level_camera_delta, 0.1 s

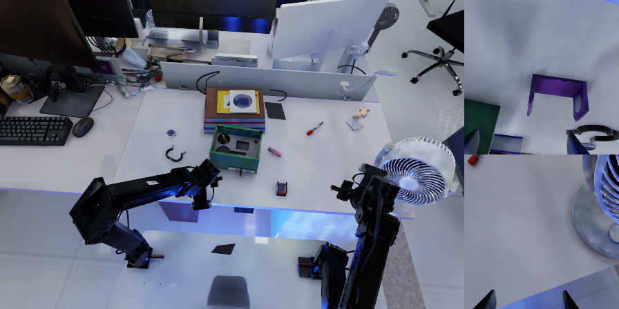R 402 725 317, 29 71 64, 91 0 -41, 44. L -100 871 423, -2 85 53, -99 6 -13, 60. Camera 932, 2 85 52, 100 -2 0

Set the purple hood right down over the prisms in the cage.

R500500500500500500499 L489504502503504505501
